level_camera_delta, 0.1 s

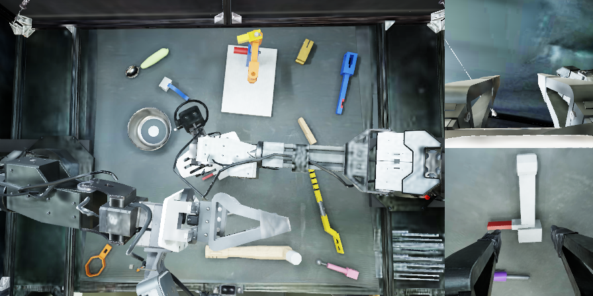R -45 773 31, -1 100 -2, 90 2 44, 45. L 51 334 -56, 99 -10 -11, 9 99 -12, 43. Camera 855, -2 100 8, 100 2 0

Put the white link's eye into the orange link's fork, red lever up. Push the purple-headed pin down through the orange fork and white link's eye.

R505512501501500498501 L492491482516503495501
